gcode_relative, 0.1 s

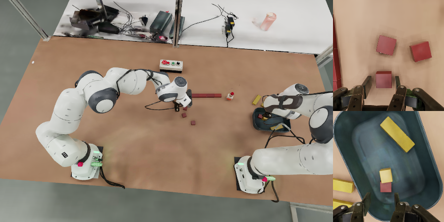R 367 -649 78, 2 -1 -100, -92 40 -3, 47. L 388 -35 12, 0 0 -100, -100 -9 0, 47. Camera -141 14 1178, 39 1 -92, 8 -100 2

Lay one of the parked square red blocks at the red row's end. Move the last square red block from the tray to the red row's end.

T1 G91 G1 X-0.2 Y0.0 Z-2.8 A-0.1 B-0.4 C-0.1 S47.6
T2 G91 G1 X0.0 Y0.0 Z0.0 A0.0 B0.0 C0.0 S46.7
